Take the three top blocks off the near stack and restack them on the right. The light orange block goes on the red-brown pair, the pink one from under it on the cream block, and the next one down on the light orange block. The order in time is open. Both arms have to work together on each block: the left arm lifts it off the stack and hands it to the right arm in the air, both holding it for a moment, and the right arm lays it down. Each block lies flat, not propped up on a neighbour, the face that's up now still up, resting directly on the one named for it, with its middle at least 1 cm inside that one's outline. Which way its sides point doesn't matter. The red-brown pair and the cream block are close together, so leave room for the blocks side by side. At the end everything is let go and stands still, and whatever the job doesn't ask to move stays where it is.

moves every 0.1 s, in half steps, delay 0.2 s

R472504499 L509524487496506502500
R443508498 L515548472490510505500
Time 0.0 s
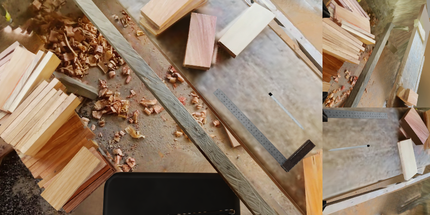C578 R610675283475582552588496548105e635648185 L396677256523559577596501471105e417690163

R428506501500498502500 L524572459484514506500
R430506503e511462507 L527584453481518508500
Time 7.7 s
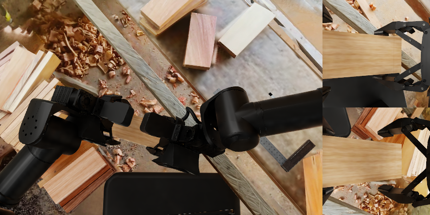C578 R493718278446582518531499595074e601641276 L474717285548586483468499405104e400680225

L463444514
R510482519500512500490 L441452492502490502500
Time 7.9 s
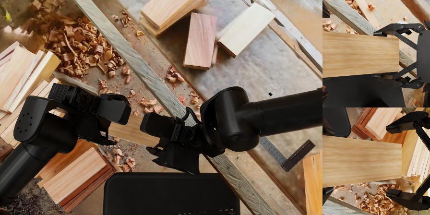C578 R493718278446582518531499595074e601641276 L472713286548586483468500405105e398676226

R522464536500524500490 L419462474502480502500
R527448550500538502490 L408500447500468502500e429432395
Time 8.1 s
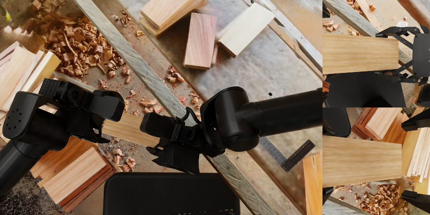C578 R494718279447582520534500594074e602640276 L467707285549586485470500405105e394672223

R527444552500548502490 L413532430502460502500e427404369
R529444551502552502490 L411548416498458504500
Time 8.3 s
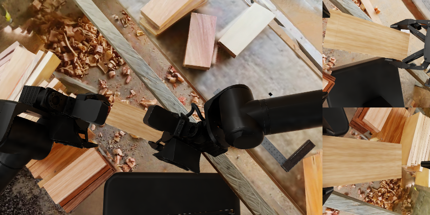C578 R497713284450582527547500588074e604639274 L458706281550586491481501402105e387665213

R529446549502550502490 L426544423498470502500
R515468527500528502490 L446528447498478504500
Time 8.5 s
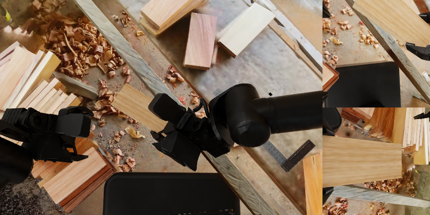C578 R501708290457582537564499577074e606638273 L449711273551586500498501400105e380648202

R517472530500528502490 L434536442496468504500
R531466545500544500490 L414550422496460502500e528372477
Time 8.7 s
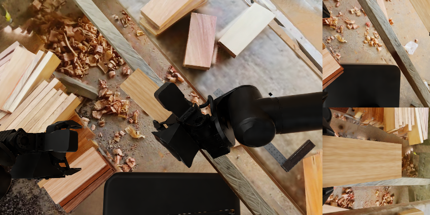C578 R503704294461582542573500569074e607638273 L444713268551586505506502400105e378627198

R534464561500552500490 L402556407494456503500
R536472559500550502490 L405554409494456501500
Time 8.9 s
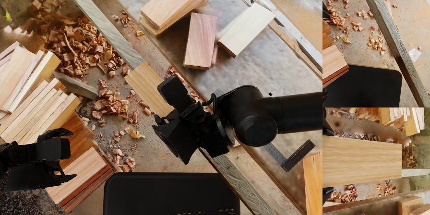C578 R506701298469582548583499556074e608637272 L436718261550586512520502402105e381612197

R536482563500550502490 L407554411496456500500
R538490563500550500490 L405554413496456502500
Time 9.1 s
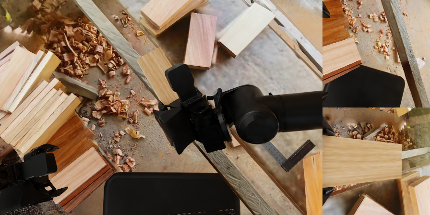C578 R510698305478582553592499539074e607638272 L427723252548586519535501406105e383605194

R538496563500550500490 L431566435496462502500
R538500561500550502490e479490514 L458578460496466502500
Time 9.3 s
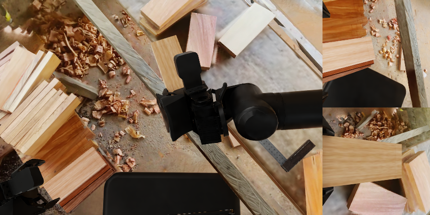C578 R515697311489582556598499521074e607638273 L419728244545586526549501413105e383604192

R541504564500548502490e479482514 L494568484498480500500
R545502568502542498490 L508556503498492502500
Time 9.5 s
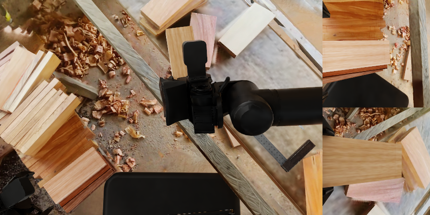C578 R519697318499582557600500502074e605638274 L415735241541586531560500420105e382608191

R538514561500524500490 L507530507
R531526553500506500490 L498508504
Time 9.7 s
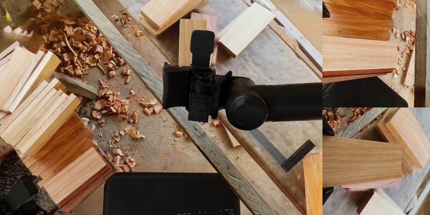C578 R523697324508582557599499487074e603637275 L416741240539586531562500422105e380613192

R523538530e500488500 L490502501
R511542511e492490505 L492502501
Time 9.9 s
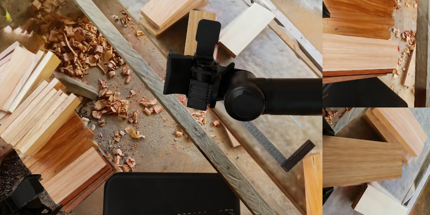C578 R526699330509582556599500485074e603637275 L417742241540586531563500422105e380615192

R502530502 L492502501
R502520502 L494502501
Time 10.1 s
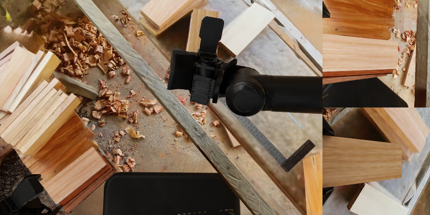C578 R527704331510582556599500484074e603637275 L416742241539586531563500422105e380615192

R500510502 L494500499
R500506500 L496500500
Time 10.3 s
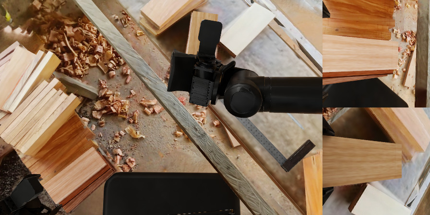C578 R527706331510582556599499484074e602637276 L416742241539587531563500422105e380615192

hold
hold
